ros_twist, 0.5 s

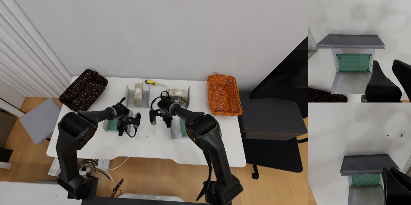R 361 -84 114, 5 -12 -99, 99 13 3, 4. L 301 168 117, 1 12 -99, -100 6 0, 29. Camera 0 -25 1021, 46 2 -89, 5 -100 0

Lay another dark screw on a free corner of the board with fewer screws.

right_twist: {linear: {x: 0.032, y: -0.125, z: -0.037}, angular: {x: -0.19, y: -0.06, z: -0.01}}
right_gripper: {position: 0.000}
left_twist: {linear: {x: -0.021, y: -0.132, z: -0.043}, angular: {x: -0.16, y: 0.02, z: -0.01}}
left_gripper: {position: 0.030}
